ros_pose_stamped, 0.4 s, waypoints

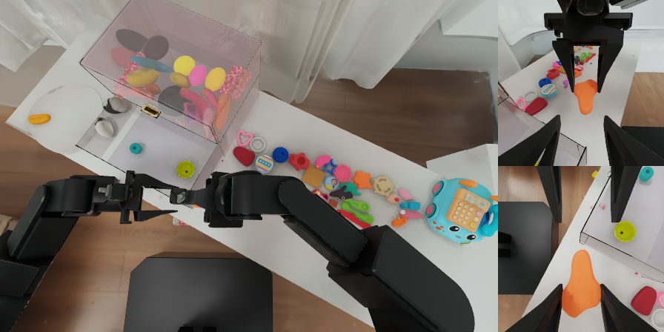R 383 -107 170, 0 49 -87, 100 1 1, 38. L 387 -29 187, 1 -95 -32, -100 -1 -1, 45. Camera 339 -188 686, 24 0 -97, 2 -100 1
right_pose: {position: {x: 0.3825, y: -0.1075, z: 0.1700}, orientation: {x: -0.680, y: -0.687, z: -0.183, w: 0.179}}
right_gripper: {position: 0.0378}
left_pose: {position: {x: 0.3865, y: -0.0293, z: 0.1870}, orientation: {x: 0.576, y: -0.571, z: 0.417, w: 0.409}}
left_gripper: {position: 0.0449}

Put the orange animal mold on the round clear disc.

right_pose: {position: {x: 0.3825, y: -0.1074, z: 0.1701}, orientation: {x: -0.680, y: -0.687, z: -0.183, w: 0.179}}
right_gripper: {position: 0.0319}
left_pose: {position: {x: 0.3827, y: -0.0737, z: 0.1680}, orientation: {x: 0.576, y: -0.569, z: 0.418, w: 0.412}}
left_gripper: {position: 0.0445}
